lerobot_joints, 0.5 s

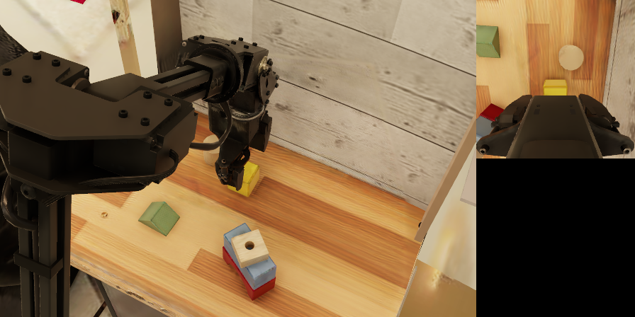R joints 1 24 13 1 53 -88, 348 7 51, -1 0 -100, 100 -3 -1, 50. Camera -12 -155 636, 51 24 -83, 43 -90 0
{"j1.pos": 1.4, "j2.pos": 24.4, "j3.pos": 13.1, "j4.pos": 1.0, "j5.pos": 53.3, "j6.pos": -88.3, "grip.pos": 98}

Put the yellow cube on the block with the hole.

{"j1.pos": 1.4, "j2.pos": 25.7, "j3.pos": 13.9, "j4.pos": 1.4, "j5.pos": 51.5, "j6.pos": -88.2, "grip.pos": 100}
